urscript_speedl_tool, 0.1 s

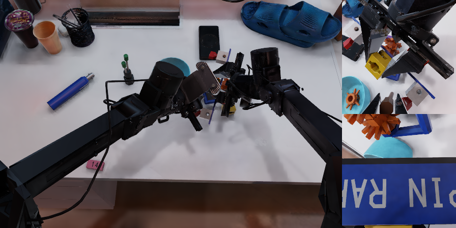R 88 714 464, -69 57 45, -28 36 -89, 34. L 53 659 395, 59 62 52, 47 26 -84, 12. Camera 843, -2 89 46, 100 3 0

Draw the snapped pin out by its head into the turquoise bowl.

speedl(in_tool([0.000, 0.000, 0.000, 0.00, 0.00, 0.00]), a=5) # right
rq_move(188) # right
speedl(in_tool([-0.029, -0.148, 0.024, 0.00, 0.00, 0.00]), a=5) # left
rq_move(248) # left
